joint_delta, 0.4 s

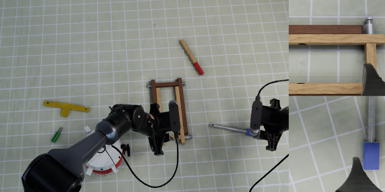R joints -15 92 -52 23 55 -104, 280 -301 62, 6 25 -97, 97 -24 0, 36. L joints -39 110 -72 -34 39 73, 281 -41 53, 2 -50 -87, -100 -3 0, 22. Camera -5 42 1074, 37 -2 -93, -4 -100 0

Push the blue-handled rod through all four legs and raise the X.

R495535501508473478500 L500500500500500500501
